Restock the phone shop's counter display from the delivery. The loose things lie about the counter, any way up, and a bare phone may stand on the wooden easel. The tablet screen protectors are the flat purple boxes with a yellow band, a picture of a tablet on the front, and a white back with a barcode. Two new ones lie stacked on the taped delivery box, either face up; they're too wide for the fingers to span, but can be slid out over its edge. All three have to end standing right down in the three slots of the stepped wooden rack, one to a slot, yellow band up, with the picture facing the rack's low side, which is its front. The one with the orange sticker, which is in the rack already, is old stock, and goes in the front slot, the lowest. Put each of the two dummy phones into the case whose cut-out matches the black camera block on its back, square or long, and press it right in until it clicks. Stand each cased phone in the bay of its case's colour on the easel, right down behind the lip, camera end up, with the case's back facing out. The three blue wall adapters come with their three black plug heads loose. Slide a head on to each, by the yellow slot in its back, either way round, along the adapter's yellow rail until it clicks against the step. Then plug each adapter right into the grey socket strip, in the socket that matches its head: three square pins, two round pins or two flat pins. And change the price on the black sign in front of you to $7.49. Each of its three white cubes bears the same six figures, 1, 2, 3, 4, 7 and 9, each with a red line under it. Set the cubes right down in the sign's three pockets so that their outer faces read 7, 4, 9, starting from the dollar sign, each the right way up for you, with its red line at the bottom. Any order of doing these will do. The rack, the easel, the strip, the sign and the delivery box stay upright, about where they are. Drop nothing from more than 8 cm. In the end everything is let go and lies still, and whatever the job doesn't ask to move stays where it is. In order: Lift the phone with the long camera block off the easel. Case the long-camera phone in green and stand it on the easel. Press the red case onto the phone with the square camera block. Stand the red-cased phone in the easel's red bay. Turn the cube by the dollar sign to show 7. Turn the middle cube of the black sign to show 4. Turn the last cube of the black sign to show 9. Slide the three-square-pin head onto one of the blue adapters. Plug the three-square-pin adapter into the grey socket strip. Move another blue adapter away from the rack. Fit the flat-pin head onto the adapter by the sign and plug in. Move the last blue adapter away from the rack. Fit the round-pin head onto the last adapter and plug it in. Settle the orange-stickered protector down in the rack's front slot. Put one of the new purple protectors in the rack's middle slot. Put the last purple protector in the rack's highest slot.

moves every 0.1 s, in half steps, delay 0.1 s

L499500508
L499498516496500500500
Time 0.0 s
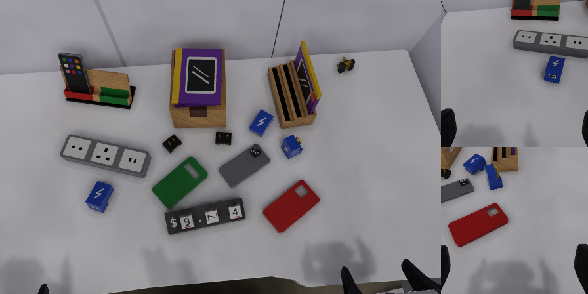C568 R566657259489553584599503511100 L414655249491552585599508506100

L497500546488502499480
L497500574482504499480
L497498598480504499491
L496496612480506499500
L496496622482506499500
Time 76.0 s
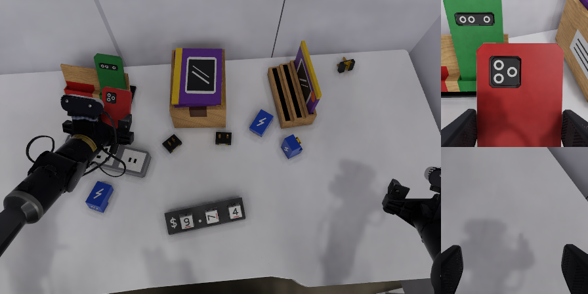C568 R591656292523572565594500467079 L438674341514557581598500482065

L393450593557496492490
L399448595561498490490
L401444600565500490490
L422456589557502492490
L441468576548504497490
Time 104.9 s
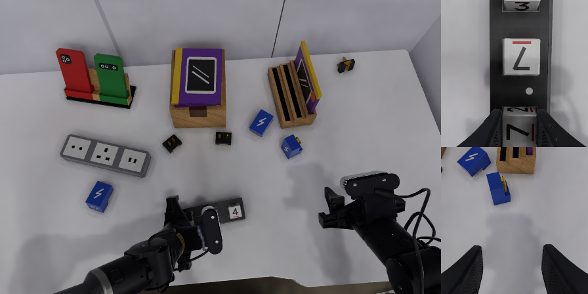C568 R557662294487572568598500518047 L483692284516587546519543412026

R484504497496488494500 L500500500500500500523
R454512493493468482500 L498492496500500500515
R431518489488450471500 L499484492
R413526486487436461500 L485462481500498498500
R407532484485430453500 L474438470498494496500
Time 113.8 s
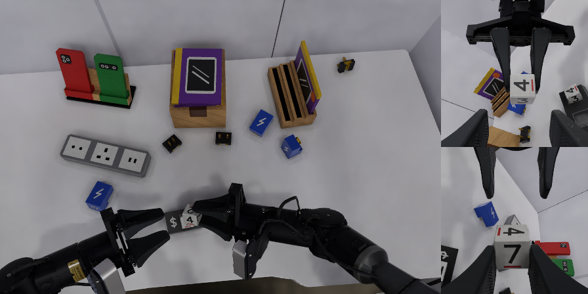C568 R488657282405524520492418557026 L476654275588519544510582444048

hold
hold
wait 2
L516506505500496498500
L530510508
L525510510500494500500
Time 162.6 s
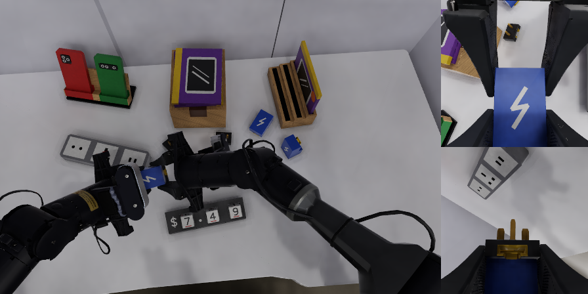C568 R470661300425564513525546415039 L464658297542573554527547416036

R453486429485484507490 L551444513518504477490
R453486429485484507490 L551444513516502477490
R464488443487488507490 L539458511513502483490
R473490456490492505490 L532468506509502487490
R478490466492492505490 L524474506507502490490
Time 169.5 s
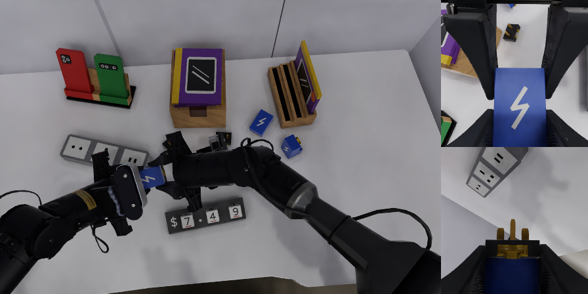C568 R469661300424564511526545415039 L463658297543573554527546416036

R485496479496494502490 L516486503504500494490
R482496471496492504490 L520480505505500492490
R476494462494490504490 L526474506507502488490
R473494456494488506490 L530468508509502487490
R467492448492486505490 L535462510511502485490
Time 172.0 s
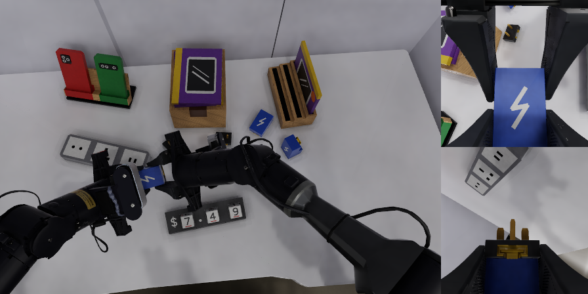C568 R469661300423564510527545415039 L463658297543572554527547416036

R500498500
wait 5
R500500500500502500523 L500500500500498500490
R502500502500502500523
R508496499500500500515
R516496495 L502492502
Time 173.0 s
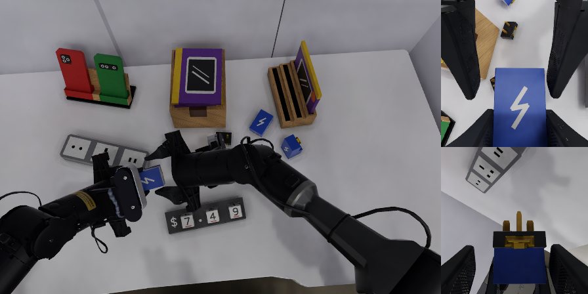C568 R468660299422562509525544414060 L463659297542573553526547415036

R547486493507494492500 L495496508496492496490
R573480491513492487500 L489500513494486494490
R607498491530484474500 L460512531485462487490
R627518493547476463500 L435522550477442482490
R639536493559468452500 L414534562472424476490
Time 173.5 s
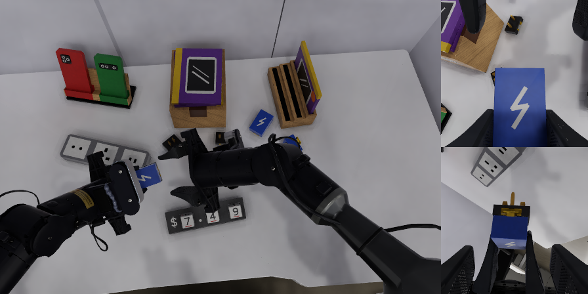C568 R479653297423563511530550419060 L460660299539574554538541417036

R645542496564464448500 L405538568470418472490
R647544496564462444500 L399540567470414470490
R648542498564462442500 L397538567472412468490
R648538498564462440500 L404540562476416470490
R648536500566464438500 L410542558480422473490
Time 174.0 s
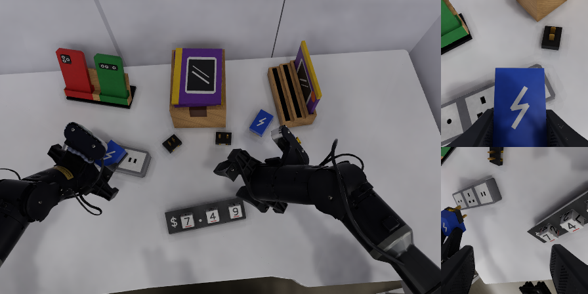C568 R507656296440576525562564455060 L440669311520581555585514449036

R648534500565464434500 L435544542487444481490
R646532502563464432500 L458544529493464487490
R646528504561466428500 L481530517498484494490
R646524504561468426500 L489522509500494498490
R640520503557472426500 L494512506
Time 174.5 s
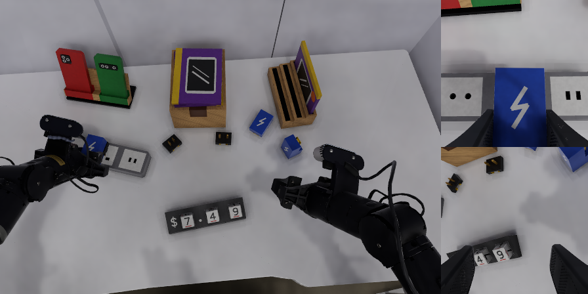C568 R535660294464580547590543496060 L430678317512584553597501477036

R632516503553474425500 L496506504
R598512505540480441500 L498504504
R568510505527486456500 L498504504
R538508507516492473500 L498502504
R524506508509494483500 L498502502
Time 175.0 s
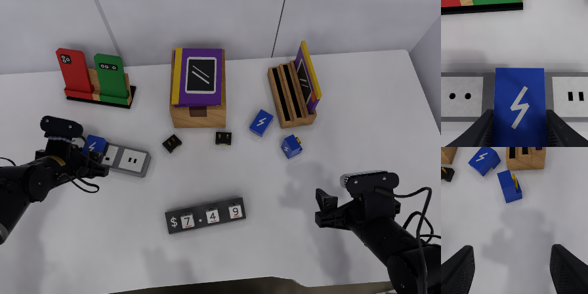C568 R555661293483574565598508517060 L430679317511584553597501477036

R516506507505496486500 L498502502
R512506505503498488500
R510508505503498490500
R510508505503498492500
R508506505502498494500
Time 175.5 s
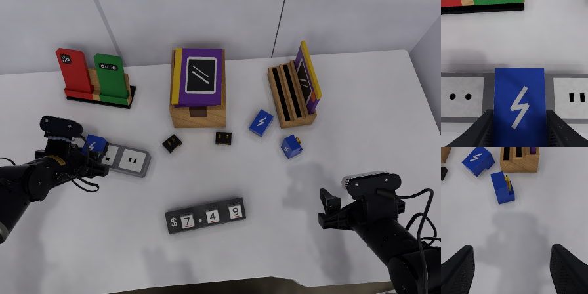C568 R557661293485573567598503518060 L429679318511584553598501478036

R506504504
R504502502
hold
hold
hold
hold
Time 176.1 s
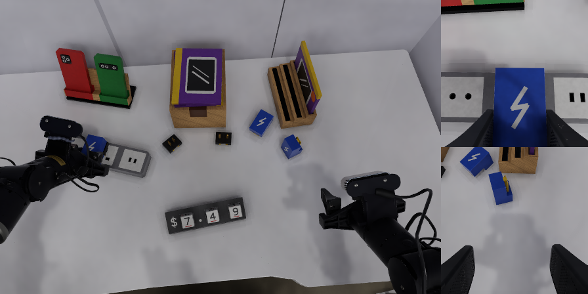C568 R557661294486572568598501519060 L429679317511584553598501478036

hold
hold
L500508500
L502514500
L502518500
L502512500
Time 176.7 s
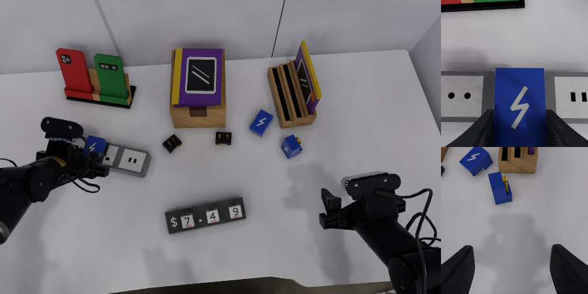C568 R557661294486572568598501519060 L429681317511584553598501478036

L504512500
L504512500
L504516500
L504512500
L504504500
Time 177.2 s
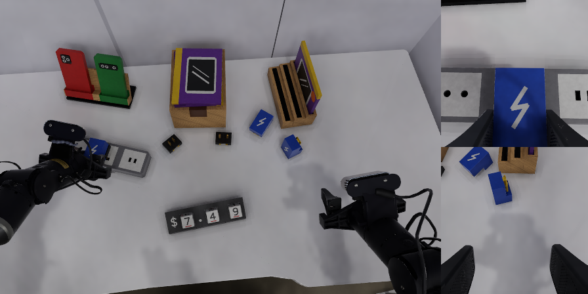C568 R557661294486572568598501519060 L429684317511584553598501479036

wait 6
L502502500
L502504500
L500506500
L500508500
L498510500
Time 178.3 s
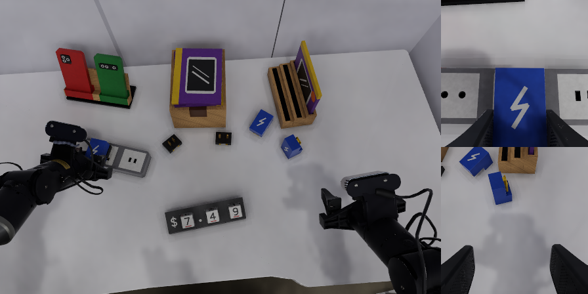C568 R557661294486572568598501519060 L430684317511584554598501478036

L498510500
L498514500
L498516502
L498514502
L498516502
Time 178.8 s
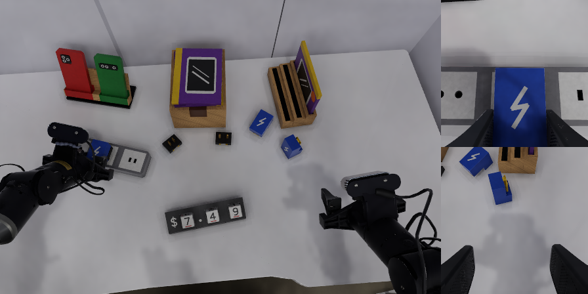C568 R557661294486572568598501519060 L430686317512584553597501478036

L498516502
L498512502
L496512502
L498512502
L498510502
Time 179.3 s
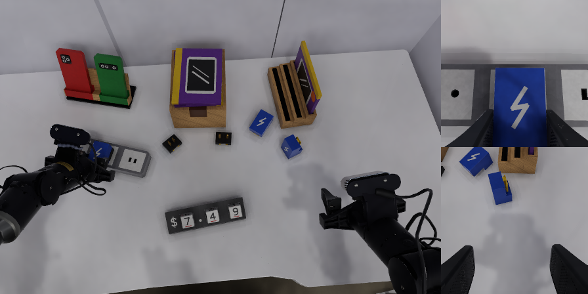C568 R557661294486572568598501519060 L430689318512584553597501478036

L498506502
L498506502
L498506500
L496506500
L500500500
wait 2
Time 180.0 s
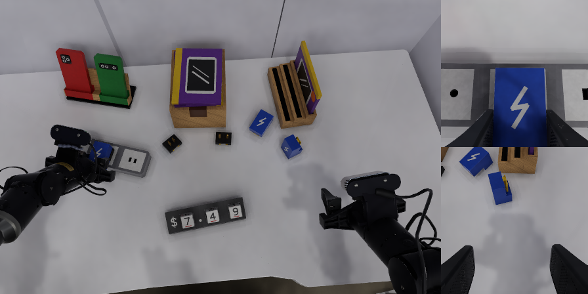C568 R557661294486572568598501519060 L430689318512584553597500478036

hold
R494504506498498498500 L500510494496502502490
R489506511494494496500 L499518486492502501490
R473512538489482487517 L499524480488502501490
R458520561481472481517 L500532476486502501490
R444528584476460472509 L500530476486502501490
R436534594474456470500 L500530476486502501490
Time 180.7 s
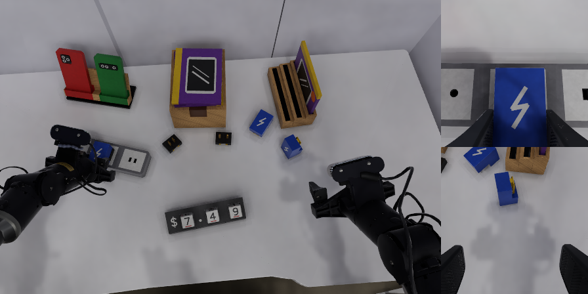C568 R553664301485578561596496528077 L430689318512584553598500478036

R433540600474452468500 L499512490494502502490
R431546600474450468500 L500494504502500500490
R431546600478448468500 L500496502
R431548600480448469500
R431550596484450471500 L500498502502500500523
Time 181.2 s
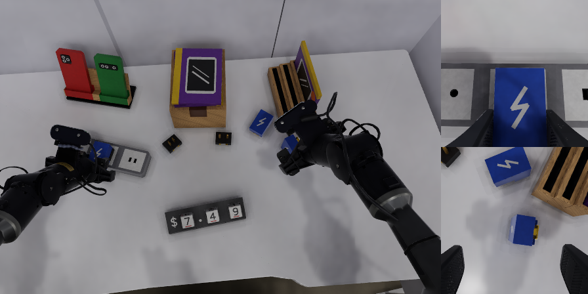C568 R539673323486590541579485560077 L430689318512584553598500478036

R434550592486452473500 L500498500502500500523
R447550571489462479500 L498494494500500500514
R460550553491472483500 L497492486
R476538528495482490500 L492468467
R487526515496490494500 L487444449498498500500
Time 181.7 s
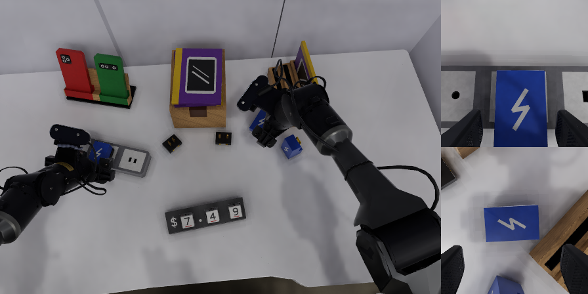C568 R528684341489595531558481579077 L430688317512583554598501478057

R492510503498496496500 L477426420502492500500
R494502502 L467420402508486501500
R494500500 L460422387514480499500
R496500498 L456426381516476497500
R496500498 L460434387518476497500
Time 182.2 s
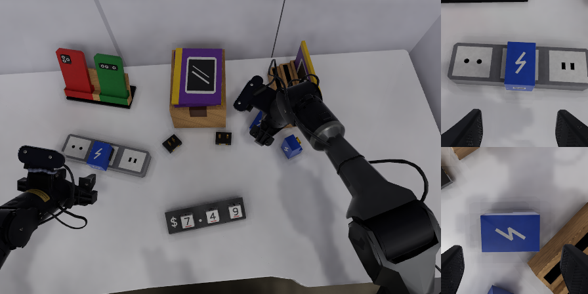C568 R527686342490595530555480581077 L426671301509579561599501485057

R496500498 L463440395518478497500
R496502498 L471460424514484499500
R498502498 L481478451508490499500
L492494473
L495500486
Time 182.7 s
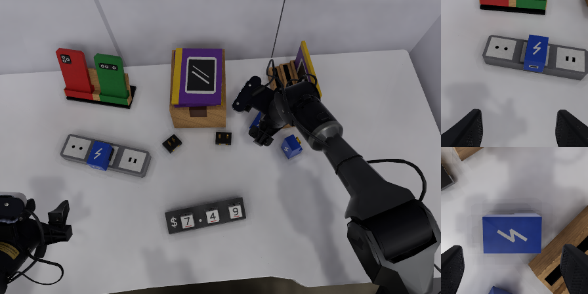C568 R527686342491595530554480582077 L420661285502570571600500497057

L497504490
L497504492
L497504492
L497502492
L496502494
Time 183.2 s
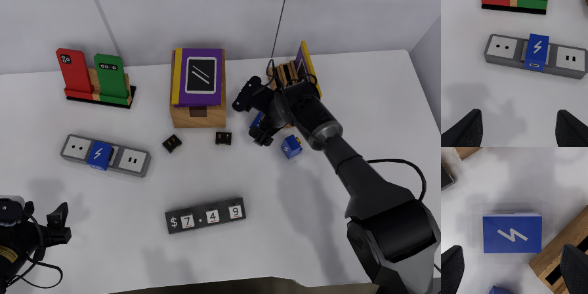C568 R527686342491595529555480581077 L420661285502570571600500497057

L498502496
hold
hold
hold
hold
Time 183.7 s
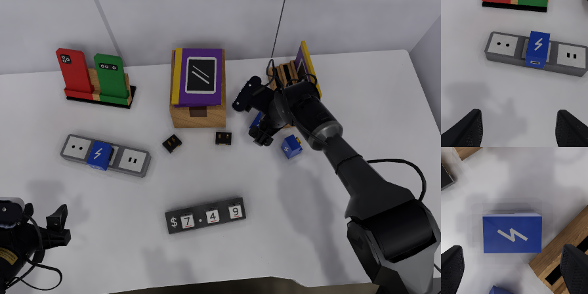C568 R527686342491595529555480581077 L420661284501571571600501497057

R498518506
R495532510
R495530510
R497528512
R497526510
R499526510
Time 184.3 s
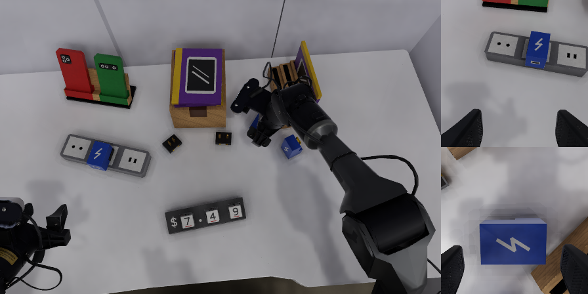C568 R526691343491595529555481582077 L420661284501571571600500498057

R499524508
R502520506
R500518506
R500518506
R500520506
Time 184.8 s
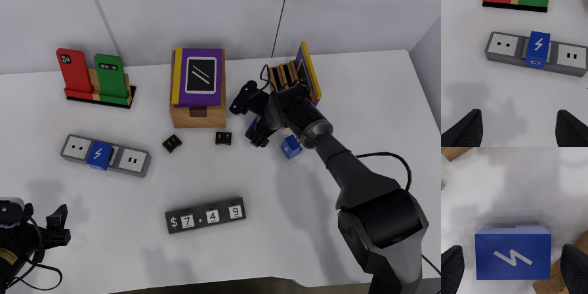C568 R526694344491595529555481582077 L420661284501571571600500498057

R502516506
R502510504
R502506502
R502504502
R502504502
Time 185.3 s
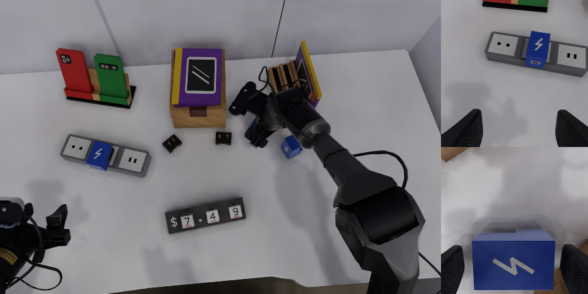C568 R525696345491595529554481582077 L420661284501571571600500498057

R502504500502500500466
R502504500500500500466
R500500500500500500480
R500498500500500500489
R500500500500500500489
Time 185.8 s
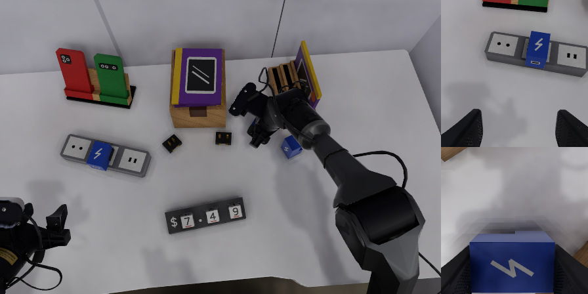C568 R525697345491595529554480582056 L420661284501571571600500498057

R500500500500500500489
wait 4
R500492498
R502482498
R500456496
R498430494
R493420478500508500490
R491422461500516500490
R483456421500532500490
R477486388500544500490
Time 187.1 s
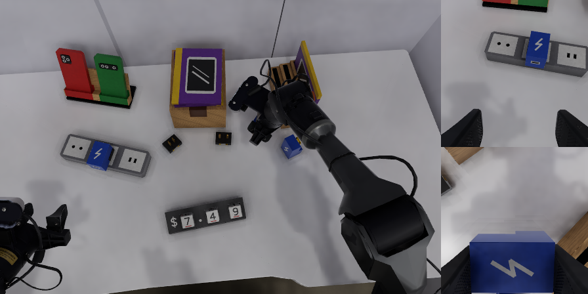C568 R525687341493596528559481578056 L420661284501571571600500498057

R477510372500550502490
R476518380504550504490
R483524419508538505490
R489530455508524505490
R493522485506510504490
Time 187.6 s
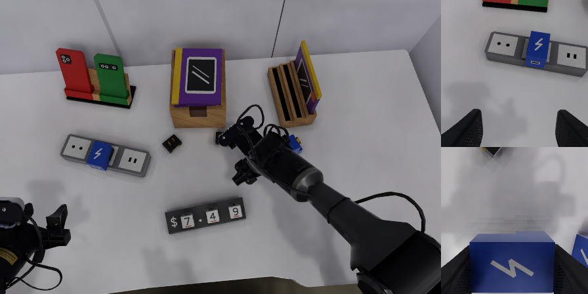C568 R521692317504596528579480558056 L420661284501571571600500498057

R496510498504504502490
R496500502
hold
hold
hold
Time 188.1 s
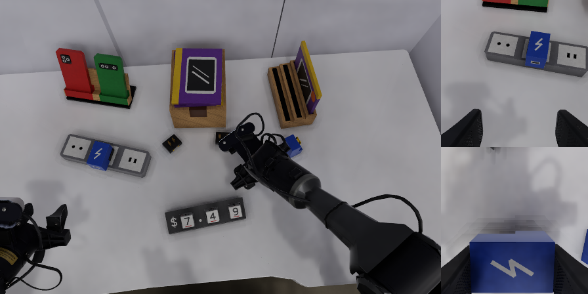C568 R521694316504595529581480555056 L420661284501571571600500498057

R498504502
R500512502502500502490
R502512502
R502514502
R502516502
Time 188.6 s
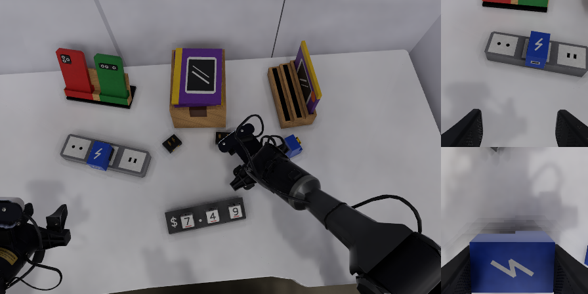C568 R521695316503595531581480555056 L420661284501571571600500498057

R502516502
R504516500
R504512500
R502508500
R502504502
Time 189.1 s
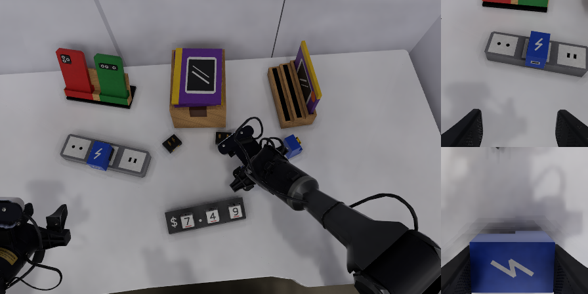C568 R521697316502595531581480555056 L420661284501571571600500498057

R502504502
R504504502
R502504502
R502504502
R502504500
R502504500
R500500500
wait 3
R500500500500500500523 L510502505498504500500
R500500500500500500523 L519504509496508500500
R498490496500500500515 L555508522488522501500
R498478494 L586510536482532501500
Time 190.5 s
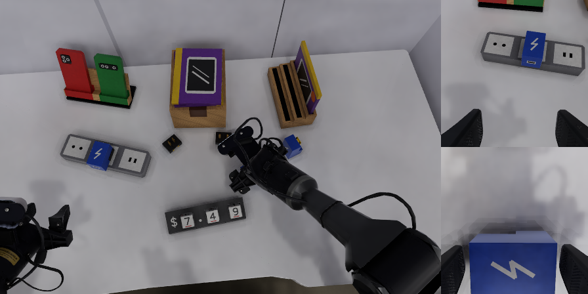C568 R521698316503595530581480555076 L422661284504571570600500494057

R505452480502500502500 L613516546476540500500
R512424471502502504500 L627522549474542502500
R541406459509508517500 L635524547476542504500
R568406448512514525500 L641526546476540504500
R590414442518520531500 L641526544480538505500
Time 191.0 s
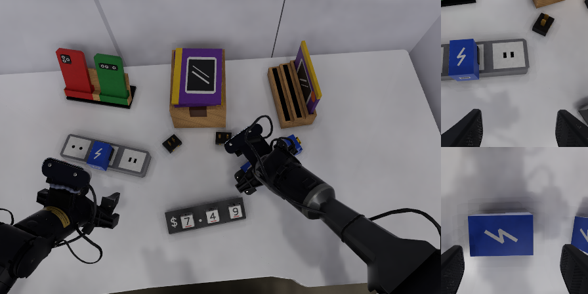C568 R525687312500594534583481552077 L446665294520582554594499466057

R598418442524524536500 L644528542482538507500
R598420442532526536500 L644530540483538507500
R598420442536528534500 L644530538485536507500
R590424444540528531500 L644530538489536507500
R584430446540528527500 L644532536492534505500
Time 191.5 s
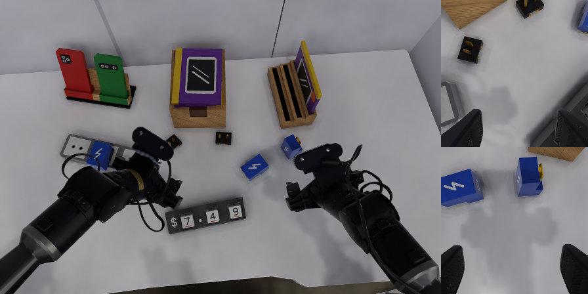C568 R547670301489585552595493531077 L475671303528588538582499443057

R557448460531520520500 L644534534496534506500
R534466474521512513500 L644534532498534504500
R511482487514504507500 L642534530500534502500
R500490494508500505500 L638536529502532502500
R496492498506500502500 L613540524502526500500
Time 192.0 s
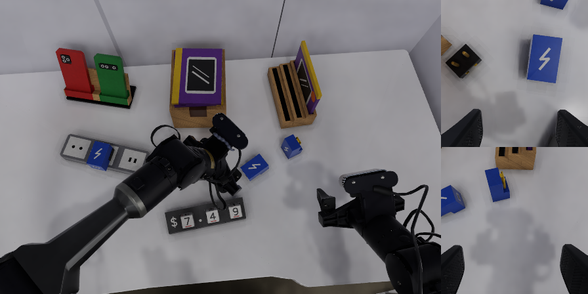C568 R558663294488574566598500518077 L505677311533590530566501425057

R496492498 L589544518502520500500
R496492498 L553536512500510500500
R496492498 L529524510
R496494498 L514512505
R498498498 L508506503
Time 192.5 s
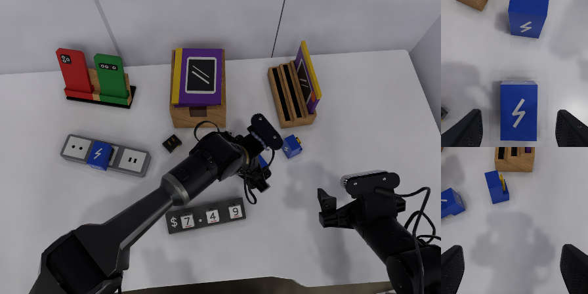C568 R558662294488573567598500518077 L519684315535590527558502418057

L504504500
L504504500
L504504500
L504504500
L502504498
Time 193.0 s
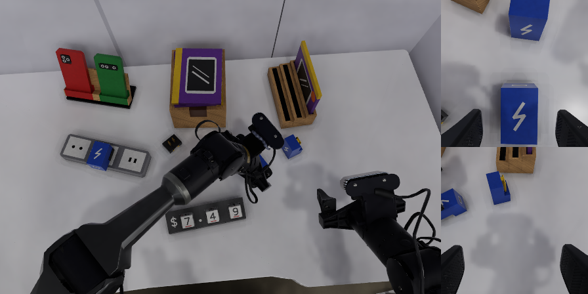C568 R558662294487572568598500518077 L520684315535589527558502418057

hold
hold
hold
hold
L508516507500500498500
L511528511
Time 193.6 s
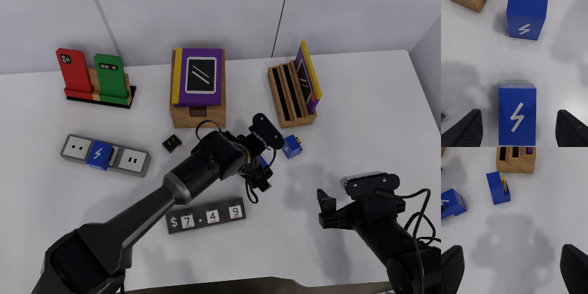C568 R558662294487572568598500518077 L520685315536590527558501418057

L511526511
L511524513
L511518513
L511514515
L511514513
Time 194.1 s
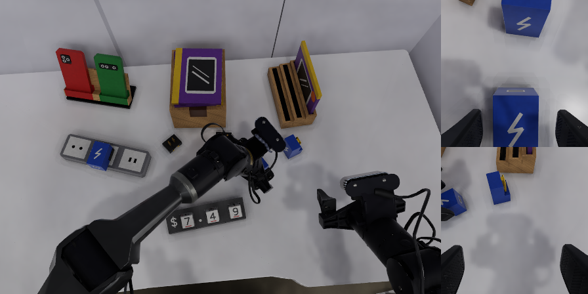C568 R558662294487572568598500518077 L522691316535590525557501418057

L509508511
L507508511
L509508511
L509508511
L509506511
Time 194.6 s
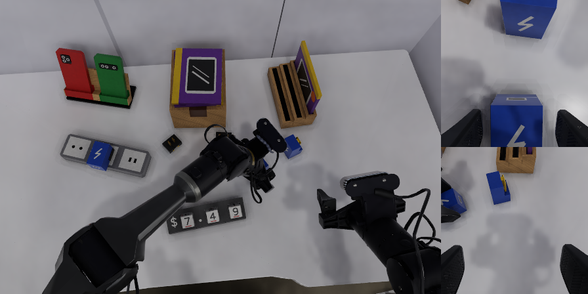C568 R558662294487572568598500518077 L523695317535590525557501418057

L507500509
L506496506
L504494506
L504496506
L504494506504500496467
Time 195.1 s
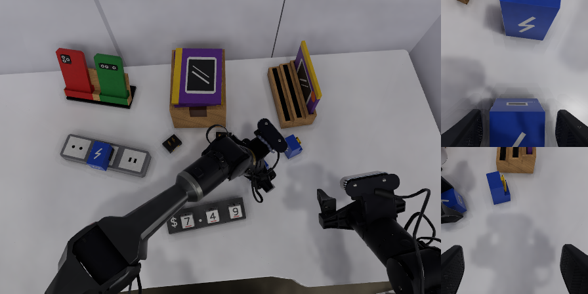C568 R558662294487572568598500518077 L524696317535590526557501418057

L502496504504500498467
L500498502502500498481
L498500500500500500489
L498500500500500500489
L498500500500500500489
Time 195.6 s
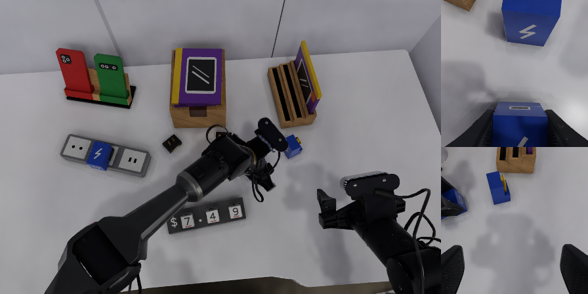C568 R558662294487572568598500518077 L524695318537589527557501418036

hold
hold
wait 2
R490498503502494500500 L496470498
R478496505502488498500 L494442498
R449478519514472495483 L496446498
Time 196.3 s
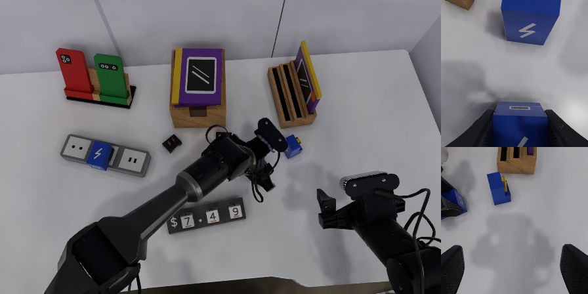C568 R557661294487572568598499520077 L524695318536589526557501418036

R424458529524462496483 L500454502
R413424544538460499492 L500472502
R414404554546462501500 L500482502
R418388553556466506500 L500484502
R421380545562468508500 L500486502
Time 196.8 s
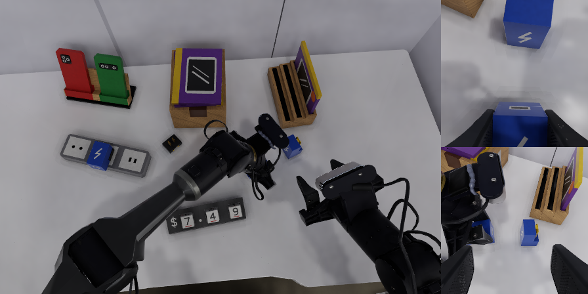C568 R542649300469555577590491543062 L524690317536589526557501418036

R422400527559472510500 L502486502
R423420511558472508500 L502488502
R444450502542480505500 L500492502
R462474499530488502500
R454506475532484494500
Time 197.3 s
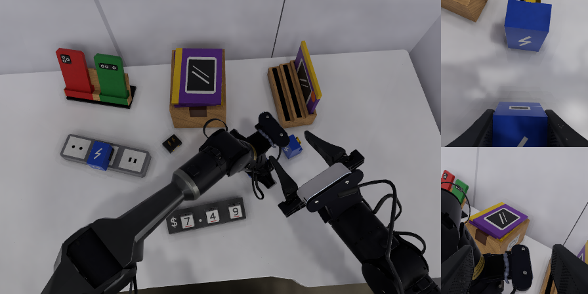C568 R527631304450520584582478553062 L524688318537589527557501418036

R435530452541476489500
R430566431539472483500
R437586422531474480500
R443604418520472475500
R449610418514472473500
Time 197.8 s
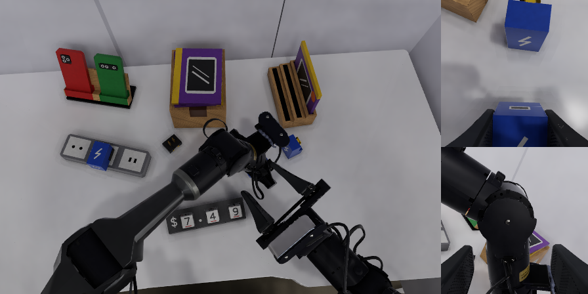C568 R515641291435506576567457560062 L524688318537589527557501418036

R445614426502472474500
R436616434494472474500
R420608463477478478500
R407602488465486482500
R400584531454500493500
